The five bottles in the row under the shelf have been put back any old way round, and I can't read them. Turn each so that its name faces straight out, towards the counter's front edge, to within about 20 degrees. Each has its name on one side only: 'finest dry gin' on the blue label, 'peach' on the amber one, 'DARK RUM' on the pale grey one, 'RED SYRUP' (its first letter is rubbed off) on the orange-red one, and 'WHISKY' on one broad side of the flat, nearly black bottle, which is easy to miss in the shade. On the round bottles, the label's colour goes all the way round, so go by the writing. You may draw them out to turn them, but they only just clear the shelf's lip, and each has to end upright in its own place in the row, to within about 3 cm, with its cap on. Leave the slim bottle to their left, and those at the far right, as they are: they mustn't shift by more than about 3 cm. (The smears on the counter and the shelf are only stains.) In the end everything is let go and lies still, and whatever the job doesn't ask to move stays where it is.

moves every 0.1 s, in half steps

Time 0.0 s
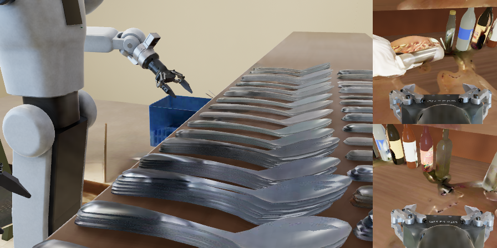C517 R438577377581558503505499400102e321544442 L498576567568558455447496415102e357527614

L512498479499500498460
L525494461498500494460
L536488442496500493461e537520524
L537490438496500493480e546520532
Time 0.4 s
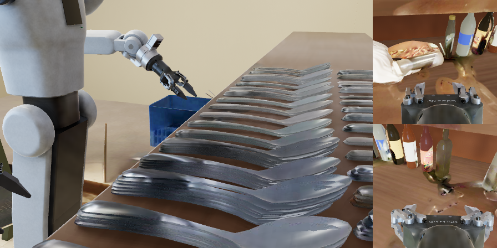C517 R438577377581558503505499400102e321544442 L503575559571555455448497415058e362531616

L535490437496502493491
L535490439496502493500
L539490437495500491500e553534515
L537490438496500493500e556528518
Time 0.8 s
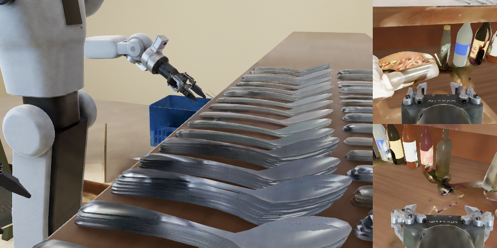C517 R438577377581558503505499400102e321544442 L511573547574549454448497415053e372539618

L535492439496502493500
L537490438495500491500
L536494442496500493500e559534502
L536494441496500493500e565530507
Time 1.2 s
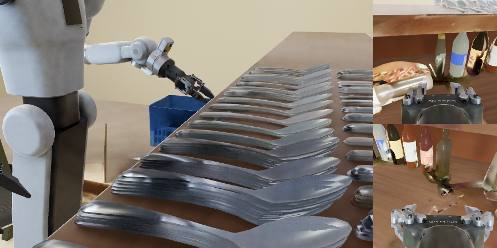C517 R438577377581558503505499400102e321544442 L519571535576544452448497415053e384547618

L538494440498500492500
L535494439496502493500
L538492440496500493500e563532488
L540494441496498493500e568528489
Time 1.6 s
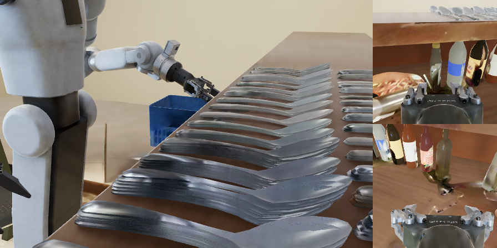C517 R438577377581558503505499400102e321544442 L527569522579538452448498414053e396554615

L536492441496502493500
L536494442496500493500
L539494444495498491500
L527496454496500493500e546514486
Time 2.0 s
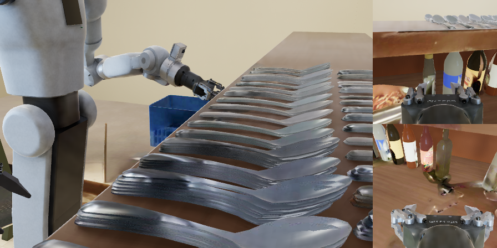C517 R438577377581558503505499400102e321544442 L534567511581532450448498414053e407560608

L530498455496500493500e549512489
L536496447495500491500
L535496445495500491500
L532498450495498491500
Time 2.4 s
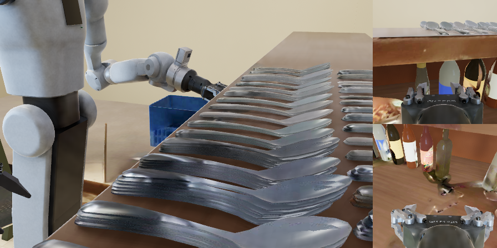C517 R438577377581558503505499400102e321544442 L541565500583524450448498414053e415564603

L532496454494498489500
L528498456494500489500e531512473
L526500462494500489500e526508477
L525500465494498489500
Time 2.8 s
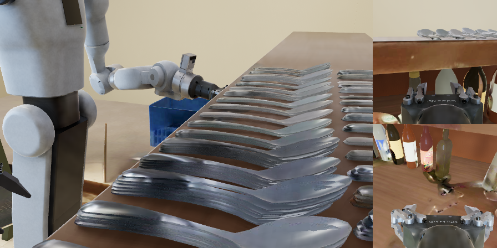C517 R438577377581558503505499400102e321544442 L547564492585515449449499414053e420566597

L521502466495498491500
L520500469495500491500
L519500473494500489500
L518500476494498489500
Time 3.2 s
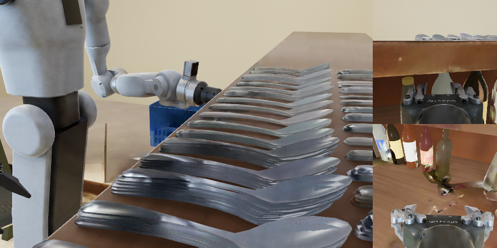C517 R438577377581558503505499400102e321544442 L550563486586507449449499414053e423568592

L514504477495498491500
L512502479495500491500
L509502489496500495500e517498501
L507502489496500495500e518496503
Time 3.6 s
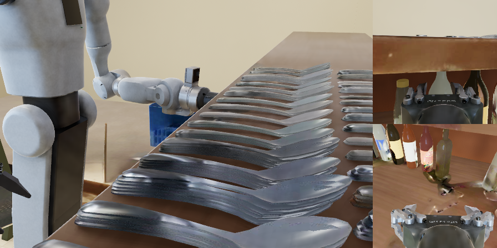C517 R438577377581558503505499400102e321544442 L553562482586499450450499414053e425569589

L507498489498500492500
L507504489498500494500
L504502492
L504500492499500496500
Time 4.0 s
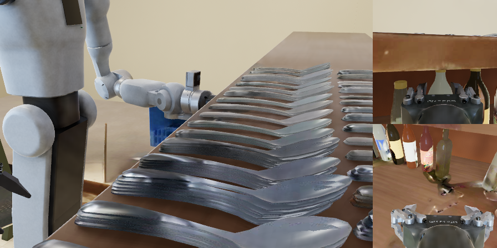C517 R438577377581558503505499400102e321544442 L554562481586495450450499414053e427569588

L505496490e517498501
L505500490499500496500e521496500
L505498494
L502504499
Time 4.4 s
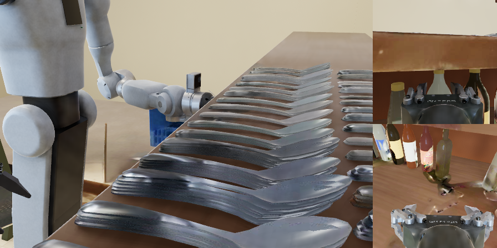C517 R438577377581558503505499400102e321544442 L555562479586493450450499414053e429568588

hold
hold
L506498492500490500500
L512498486500482500500
L512498471498474501500
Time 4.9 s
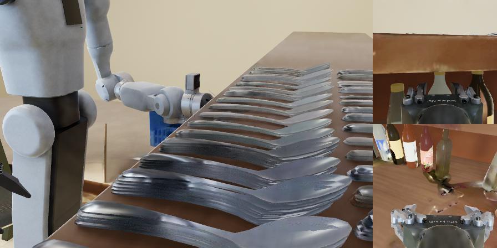C517 R438577377581558503505499400102e321544442 L557562478591492459459500409053e430570581

L521500474500464500500e522510416
L520500471499464503500e535502411
L522498476500464500500
L522502483500462500500
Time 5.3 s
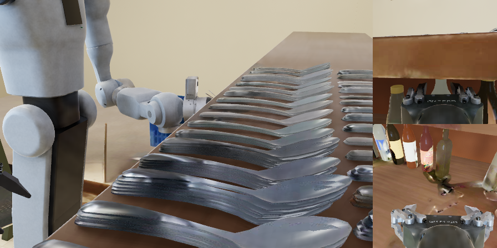C517 R438577377581558503505499400102e321544442 L562560475599492486486499401053e436570562

L520508485501462502500e558480419
L520506491503462501500e609462447
L523498493504464499500
L521500493504472499460
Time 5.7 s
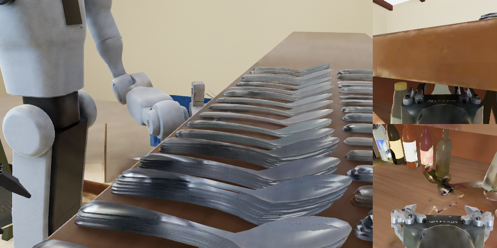C517 R438577377581558503505499400102e321544442 L566561475599494515514498401047e453563549

L519500494504480499460
L511500496504490499460
L506500498502498499471
L500492500500508500470
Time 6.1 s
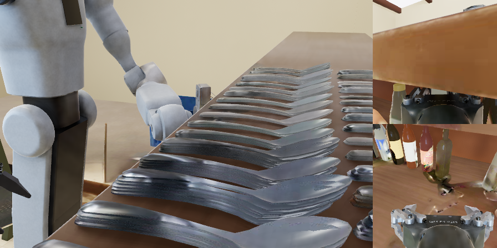C517 R438577377581558503505499400102e321544442 L568561474598493520520500402031e463556546

L500482500500516500470
L497482499499528498490
L496484493497536497490e491518591
L490484495497538497490e491512597
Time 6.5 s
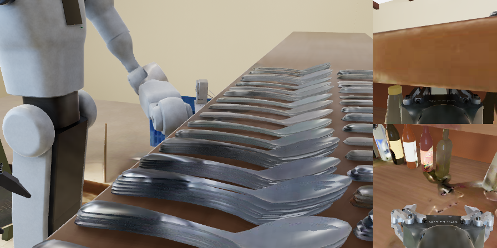C517 R438577377581558503505499400102e321544442 L568561473600494499499501400031e463558562

L488484495497538499490
L487484498497538499490
L485484498497536499490
L482484497497538499490
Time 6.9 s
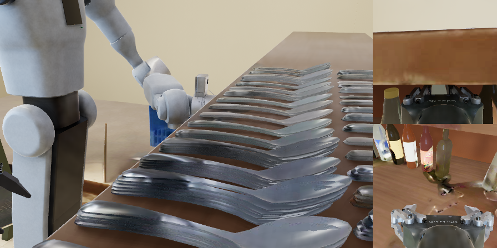C517 R438577377581558503505499400102e321544442 L566561473596495471471501404031e464556582

L482484497497538497490
L483484499497536497490
L483486499497538499490
L485486500497538499490e496470566
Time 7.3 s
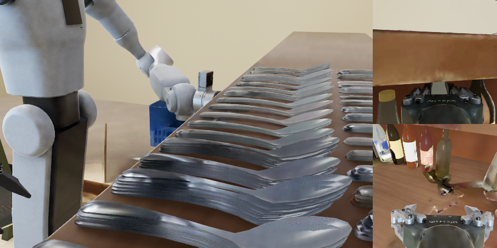C517 R438577377581558503505499400102e321544442 L562561473584494445445500416031e465549599

L488484502497536499490e496472554
L490486503497536499490
L495486504497536497490
L501486504497534497490
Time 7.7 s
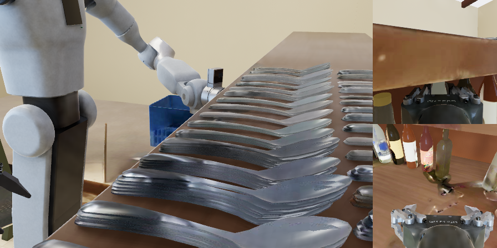C517 R438577377581558503505499400102e321544442 L558561472565494424424499435031e466542608

L504486505499534496490
L508486504499534498490
L510486505497534499490
L511492507497522497490e512496490
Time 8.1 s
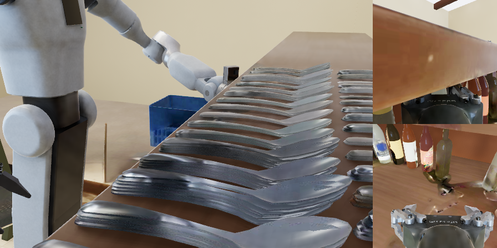C517 R438577377581558503505499400102e321544442 L557561472543494410410499457031e470537610

L513496508499510496490e505504490
L506500505497510499490
L503502503497508499490
L505504503500502500522
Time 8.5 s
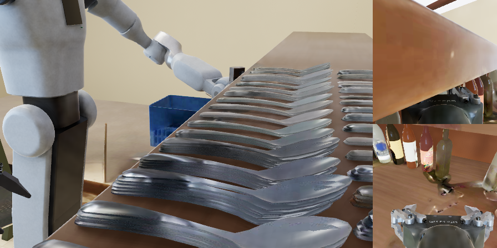C517 R438577377581558503505499400102e321544442 L557561473537492407407499463032e471538608

L504504501500500500522
L504502501500500500519
L502498499500500500507
L499496498
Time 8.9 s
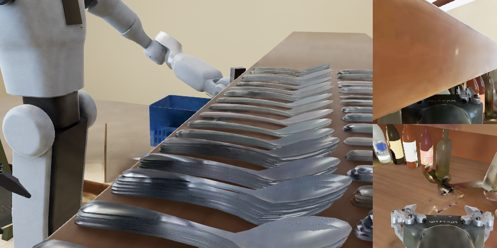C517 R438577377581558503505499400102e321544442 L558561473537493407407499463052e471538608

hold
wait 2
L500500500500492500500
L502500499500484500500
L493504498500476500500
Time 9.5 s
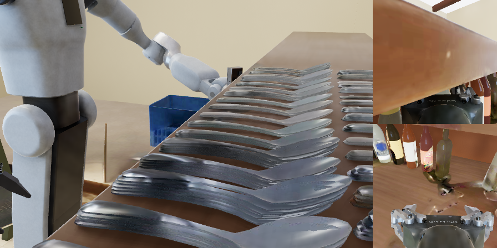C517 R438577377581558503505499400102e321544442 L560561473546493412411500454052e469539609

L496502499500468500500
L489500497500466500500
L490498495498466501500
L489498493499466503500
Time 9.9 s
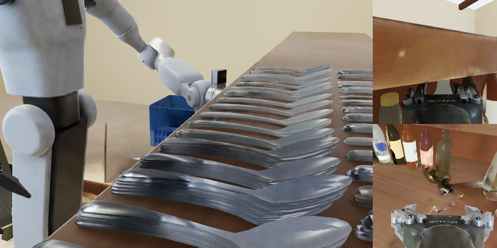C517 R438577377581558503505499400102e321544442 L561561474568493427427500431052e464544607

L492500494499466503500e470546465
L492500494498466501500e469552455
L495502497498464501500
L497498497500464500500
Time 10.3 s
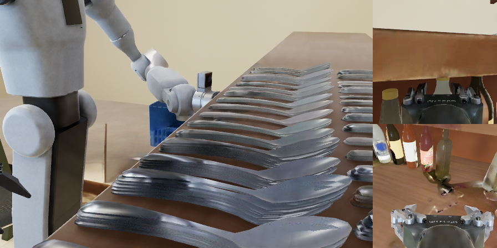C517 R438577377581558503505499400102e321544442 L561561475586493449449500414052e459553598

L495500497500464500500
L494504495500466500500
L497508497501466502500
L498508501501464502500e474534410
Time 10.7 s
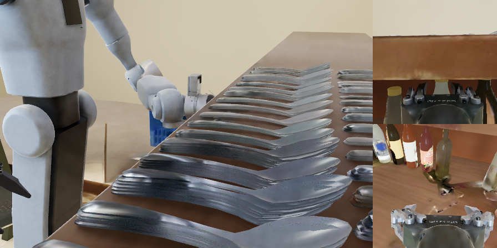C517 R438577377581558503505499400102e321544442 L561560475596492474474500404052e456561582

L497506499500464500500e478528404
L501510502501464502500
L503506501503464501500
L502502499500462500500
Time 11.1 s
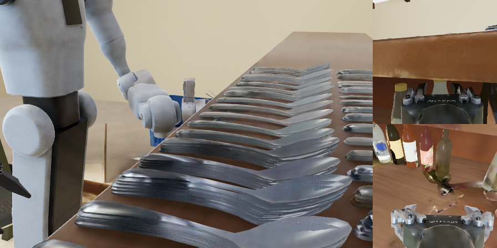C517 R438577377581558503505499400102e321544442 L561560475600493501501499400052e453564562

L503506501500462500500
L503508503503470501460
L503506503503478501460
L503504503502490499460
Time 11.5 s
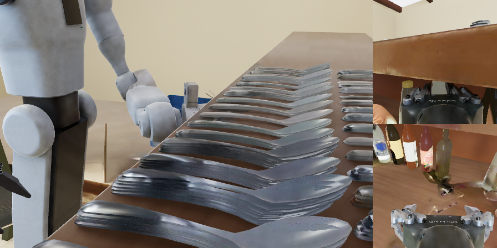C517 R438577377581558503505499400102e321544442 L561561476598493521521499402031e456561548

L504502499502498499470
L500492500502508499470
L502484499500516500470
L502484499499526498490
